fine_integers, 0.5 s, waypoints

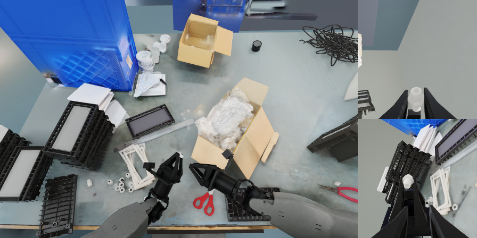R 349 14 212, 53 82 -22, 31 -43 -85, 26. L 384 70 218, 77 -42 47, -31 40 86, 18. Base. Head 0 58. Camera 160 62 819, 53 1 -85, 2 -100 0
34879,1435,21239,-18587,558,-7777,2596,38435,7031,21768,8928,6629,7767,1807,0,0,0,0,10163

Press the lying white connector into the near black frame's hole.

35068,1996,21039,-18548,602,-7764,2571,38207,6549,21437,8326,6977,7918,1293,0,0,0,0,10163
